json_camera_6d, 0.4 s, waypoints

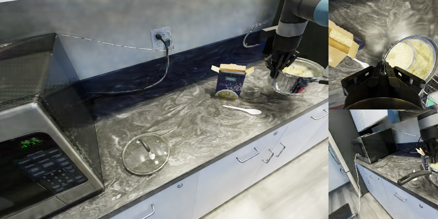R 445 -144 634, 18 72 67, 97 -23 -1, 7. Camera 492, -8 -74 -67
{"arm": {"position": [0.445, -0.144, 0.634], "rotation": [-0.152, -0.651, 0.744, 0.972, -0.235, -0.007], "gripper": 0.007}}

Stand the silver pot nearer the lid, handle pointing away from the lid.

{"arm": {"position": [0.389, -0.080, 0.558], "rotation": [-0.632, -0.481, 0.607, 0.757, -0.549, 0.354], "gripper": 0.000}}
